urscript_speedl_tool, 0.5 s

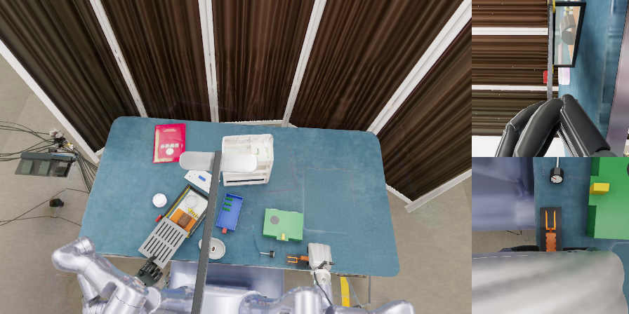R 298 1214 169, -30 95 3, 10 0 100, 30, tips -14 97 114, -32 118 142, -31 74 86, -43 74 67, -58 71 57. L -315 1263 181, 10 0 100, 0 100 0, 3, tips 15 99 106, 42 102 135, 34 77 77, 47 83 63, 62 81 51. Camera 1320, 1 89 45, 100 -1 0

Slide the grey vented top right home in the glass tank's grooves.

speedl(in_tool([0.000, 0.000, 0.000, 0.00, 0.00, 0.00]), a=5) # right
rq_move(165) # right
set_thumb([0.000, 0.000, 0.000]) # right
set_index([0.000, 0.000, 0.000]) # right
set_middle([0.000, 0.000, 0.000]) # right
set_ring([0.000, 0.000, 0.000]) # right
set_little([0.000, 0.000, 0.000]) # right
speedl(in_tool([0.028, 0.001, 0.052, 0.00, 0.00, 0.00]), a=5) # left
rq_move(255) # left
set_thumb([0.000, 0.000, 0.000]) # left
set_index([0.000, 0.000, 0.000]) # left
set_middle([0.000, 0.000, 0.000]) # left
set_ring([0.000, 0.000, 0.000]) # left
set_little([0.000, 0.000, 0.000]) # left
